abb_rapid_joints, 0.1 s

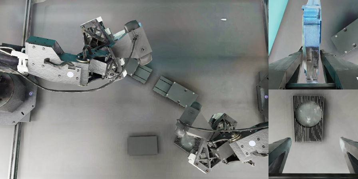R joints 29 -1 30 -9 57 67, -141 -163 94, 8 14 -99, 84 -55 -1, 63. L joints -4 0 16 43 71 -37, 107 87 207, 63 -15 -76, -75 -39 -54, 21. Camera -158 2 784, 23 4 -97, 2 -100 -4
T_ROB_R: MoveAbsJ [29.1,-0.8,29.6,-9.3,56.5,67.3], vmax, fine, tool0;
T_ROB_R: g_MoveTo 63.3;
T_ROB_L: MoveAbsJ [-4.0,0.2,15.9,42.6,71.2,-36.8], vmax, fine, tool0;
T_ROB_L: g_MoveTo 21.4;

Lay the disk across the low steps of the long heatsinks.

T_ROB_R: MoveAbsJ [34.0,1.8,28.4,-16.5,55.3,76.6], vmax, fine, tool0;
T_ROB_R: g_MoveTo 63.6;
T_ROB_L: MoveAbsJ [-11.3,4.9,16.0,53.2,69.6,-35.1], vmax, fine, tool0;
T_ROB_L: g_MoveTo 0.0;
